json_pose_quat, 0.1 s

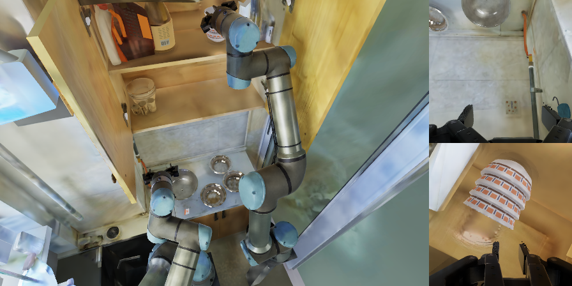R 606 -48 1167, 99 0 -14, -7 88 -46, 28. L 377 267 638, 84 0 -54, 0 100 0, 88. Camera -224 203 1470, 62 -19 -76, -30 -95 0
{"right": {"position": [0.606, -0.048, 1.167], "rotation": [0.635, -0.182, 0.734, -0.158], "gripper": 0.028}, "left": {"position": [0.377, 0.267, 0.638], "rotation": [0.479, -0.002, 0.878, 0.000], "gripper": 0.088}}

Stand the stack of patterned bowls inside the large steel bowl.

{"right": {"position": [0.621, -0.048, 1.163], "rotation": [0.636, -0.188, 0.733, -0.153]}}
